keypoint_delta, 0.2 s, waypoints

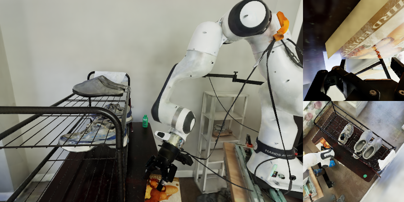R 22 466 458, -48 66 -58, 56 -27 -78, 88. Camera 510, 1 27 96, 100 -5 0

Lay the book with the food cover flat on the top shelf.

R510506503504505502503504501
